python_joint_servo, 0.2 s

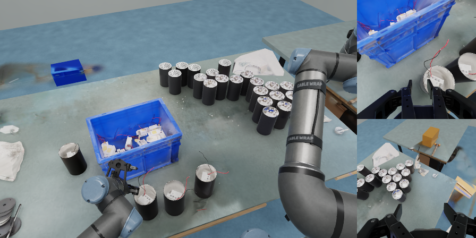R joints -127 -85 -73 -77 81 16, 344 -709 574, 36 -46 -81, -83 -56 -4, 88. L joints -62 -51 -140 -63 65 56, 362 139 216, 42 -26 -87, -53 -85 0, 36. Camera -164 113 1103, 66 -24 -71, -34 -94 0
right.servo_j([-2.217, -1.486, -1.271, -1.344, 1.420, 0.286])
right.gripper.move(0.088)
left.servo_j([-1.083, -0.883, -2.447, -1.104, 1.127, 0.969])
left.gripper.move(0.036)

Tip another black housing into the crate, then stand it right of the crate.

left.servo_j([-1.128, -0.873, -2.463, -1.072, 1.141, 0.929])
